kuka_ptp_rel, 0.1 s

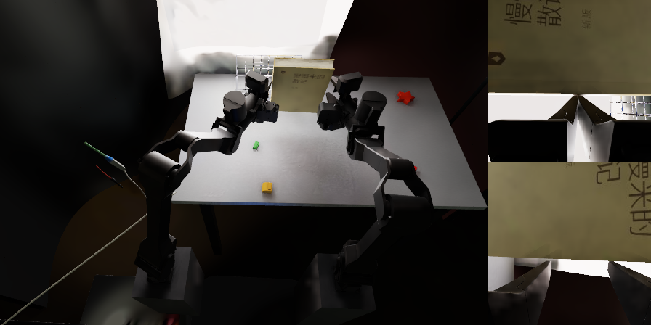R joints -2 93 51 38 -21 -91, 485 -211 240, 94 32 -6, 6 1 100, 54. L joints -28 113 66 53 2 92, 503 -26 236, 86 -50 10, 11 -2 -99, 0. Camera -195 11 852, 55 3 -83, 5 -100 0

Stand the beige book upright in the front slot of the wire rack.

R: PTP_REL {A1 0.43, A2 0.86, A3 1.03, A4 0.52, A5 0.02, A6 0.01}
R: GRIP(54.1)
L: PTP_REL {A1 0.51, A2 0.29, A3 0.48, A4 0.36, A5 0.11, A6 0.29}
